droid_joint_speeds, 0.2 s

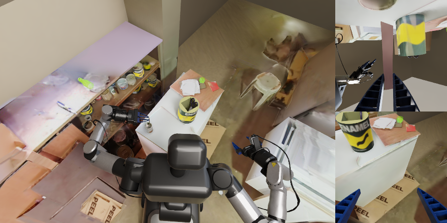R joints 62 -47 -69 -129 57 -58 43, 233 -418 220, 74 30 -60, 38 -93 0, 102. L joints -35 73 -27 -76 148 78 7, 395 200 187, 8 -94 -34, 100 7 5, 15. Camera -125 40 1245, 48 2 -88, 3 -100 0

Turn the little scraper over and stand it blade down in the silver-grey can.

[0.00, 0.00, 0.00, 0.00, 0.00, 0.00, 0.00, 0.00, 0.36, -0.24, 0.39, 0.20, -0.03, 0.17, 0.01, 1.00]
